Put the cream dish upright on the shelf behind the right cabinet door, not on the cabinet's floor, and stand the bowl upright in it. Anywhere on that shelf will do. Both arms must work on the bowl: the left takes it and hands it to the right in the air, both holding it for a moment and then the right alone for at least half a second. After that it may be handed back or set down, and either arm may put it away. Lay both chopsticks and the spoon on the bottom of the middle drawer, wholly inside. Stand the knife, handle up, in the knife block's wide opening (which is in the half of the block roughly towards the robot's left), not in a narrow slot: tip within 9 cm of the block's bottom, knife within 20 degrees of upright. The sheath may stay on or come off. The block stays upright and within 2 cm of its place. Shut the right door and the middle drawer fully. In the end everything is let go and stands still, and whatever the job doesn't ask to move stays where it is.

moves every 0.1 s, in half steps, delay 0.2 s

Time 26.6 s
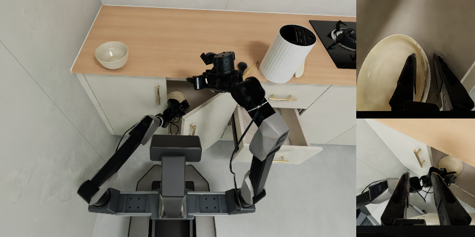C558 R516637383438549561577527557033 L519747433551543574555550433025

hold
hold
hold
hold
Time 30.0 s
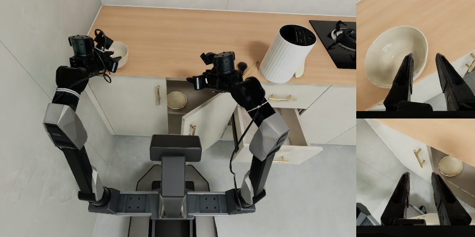C558 R516637383438549561577527557033 L442631408532540586586527456033

hold
hold
L505512512
L509522524497500501500
L516536537493500501500
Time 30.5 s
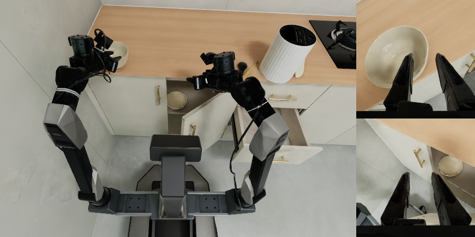C558 R516637383438549561577527557033 L442630409532540586586527456033

L521542544493500501500
L520540541495502502500
L518538538495502502500
L514530528
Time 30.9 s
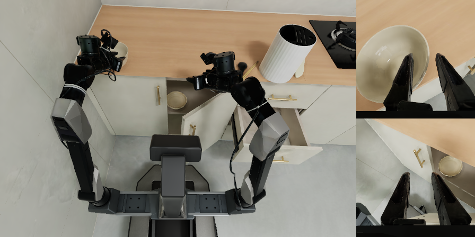C558 R516637383438549561577527557033 L444637415531543584586526455033

L510526522496500502500
L508520514
L507512511
L506508506
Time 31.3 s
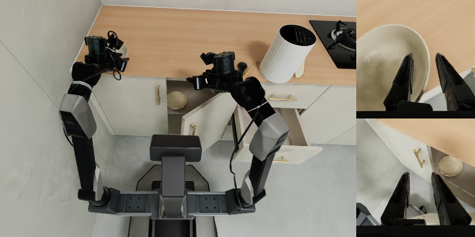C558 R516637383438549561577527557033 L446643421531546583585525454033

L503506502
L502504501
L503502499
L503500499499500502467
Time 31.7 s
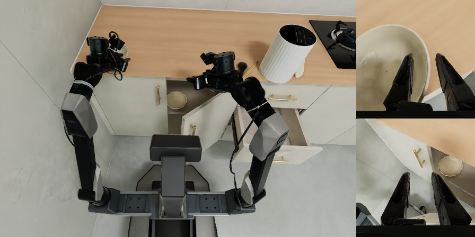C558 R516637383438549561577527557033 L446644422531546583585525454033

L503500499499500502467
L502498501500500500481
L502500501500500500490
L502500501500500500490
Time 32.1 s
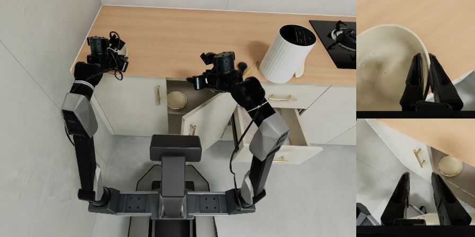C558 R516637383438549561577527557033 L446644422530547583585526454010

L503500499500500500490
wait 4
L498492495
L496482486503502499490
L500472475504504500490
L504464465508504502490
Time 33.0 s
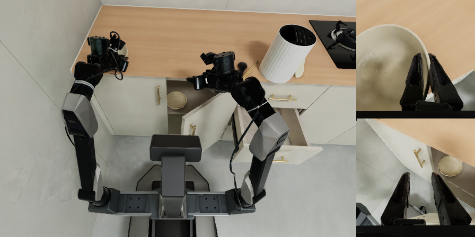C558 R516637383438549561577527557033 L447644421531547583585525454011

L527460453510508506490
L551454442513514510490
L576456431511520509490
L589462424509524508490
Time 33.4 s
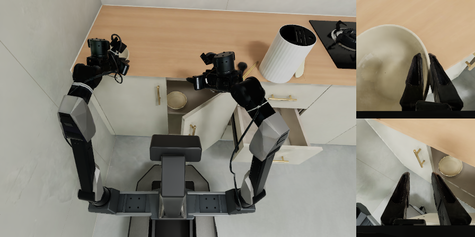C558 R516637383438549561577527557033 L452643413534549580581528449011

L594472420509524505490
L593478417507524499490
L589482420506524497490
L586484422506524497490
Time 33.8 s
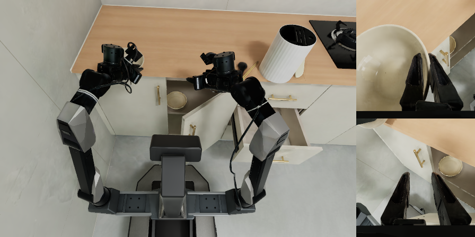C558 R516637383438549561577527557033 L468642401543550575572532438011

L585494424508524498490
L585500424506524497490
L583508423505524498490
L583512423505524498490
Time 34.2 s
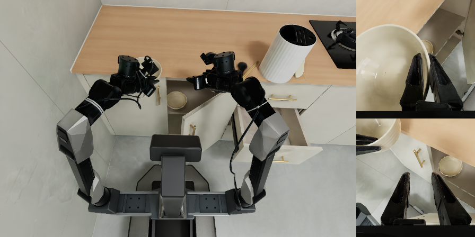C558 R516637383438549561577527557033 L486644385555551566560531426011

L579514425506524497490
L578514427507524495490
L562508439506520494490
L552504449506516494490
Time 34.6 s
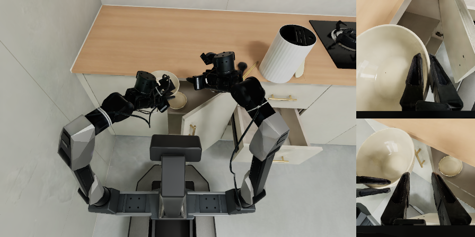C558 R516637383438549561577527557033 L503651370565552556546531417011

L526490474507508495490
L509480492507502495490
L498472503507500495490
L496472507507498492490
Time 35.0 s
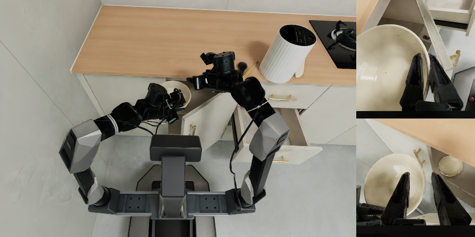C558 R516637383438549561577527557033 L512656361570552549538531413011

L496472507507498492490
L496472507506498494490
L495478504505500496490
L497486505
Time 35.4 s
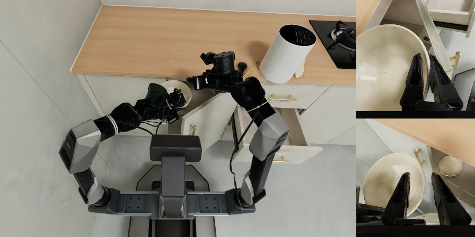C558 R516637383438549561577527557033 L512655361571550549538531413011

L498494503
hold
hold
hold
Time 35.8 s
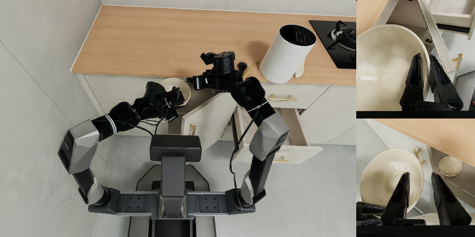C558 R516637383438549561577527557033 L511652362571549551539532414011

hold
R494514506
R488530509
R481548512499500497500
R480556511500500496500
R476550509
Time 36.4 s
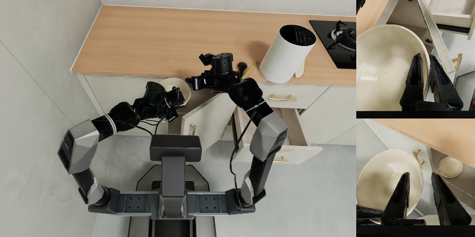C558 R515640385438549561578527557033 L511652362571548550539532414011

R475546507
R479532504
R484526505
R490514501
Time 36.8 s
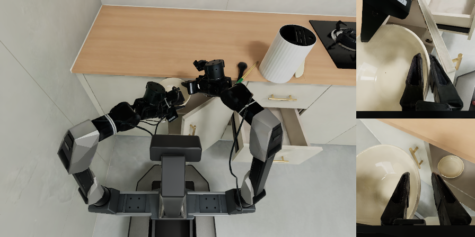C558 R512649388439549562578526557033 L511653362571549550539532414011

R494508499
R495504497
R495502497
R497502498501498498467
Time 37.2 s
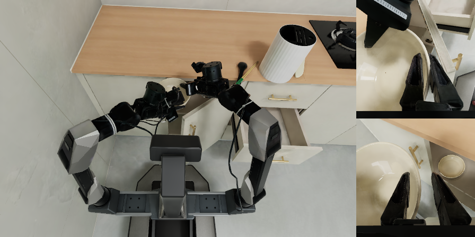C558 R511651389439550562578526557033 L511653362571549550539532414011

R497500498501498498467
R498500499500500500481
R500502500500500500490
R500500500500500500491
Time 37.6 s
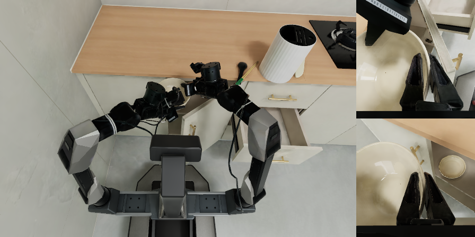C558 R510651388439550561578525558010 L511653362571549550539532414011

R501500498500500500491
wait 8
L500496500500500500524
L500498500500500500524
L498502499500498500518
R498482503 L498530499494498506500
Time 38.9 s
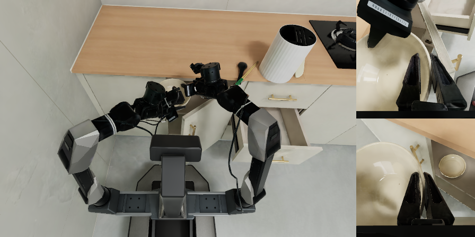C558 R510653388439552560578525557009 L512650362573546551539533414023

R499476502506500506492 L502534501493500508500
R499478502504500505492 L502522501496500507500
R500484500 L501510498
R500492500 L495490493
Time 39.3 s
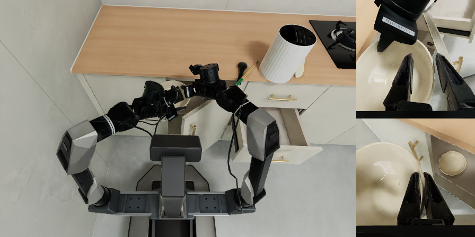C558 R510654388440552560578525557009 L511651362572546551540533414033

L490476485
L487462483498498496500
L489450482496498495500
L495452488492496493500
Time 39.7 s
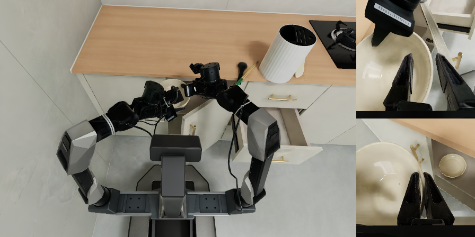C558 R509652388439551561578525558009 L510650361571549551540532414033

L502458497491494492500
L504478500494496494500
L504494500
hold
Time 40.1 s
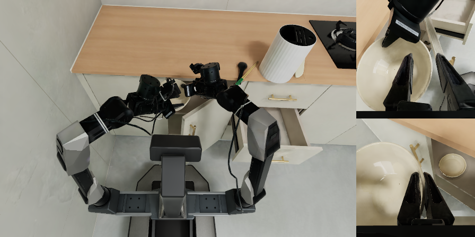C558 R510652388439551561578525558009 L508641360571548551545526414033

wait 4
L503512499502500501500
L506520501504500500500
L505532503508500502500
L504538505508500502500
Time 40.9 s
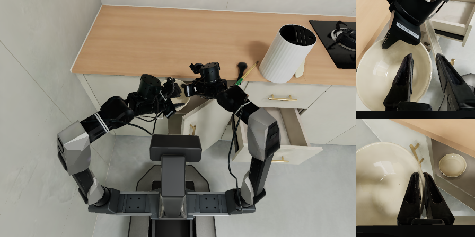C558 R510652388439551561578525557009 L509642360571547552545526414033

L504540505509500500500
L508538507507500499500
L508536507
L507530511503500502500
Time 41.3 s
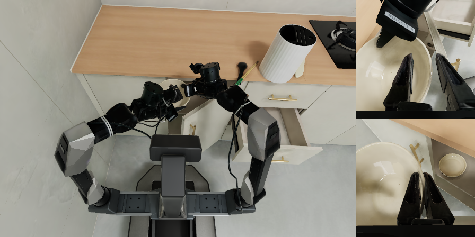C558 R510652388439551561578525558009 L511650361571544554545531416033

L507522511
L506522510
L503512506
L500504504
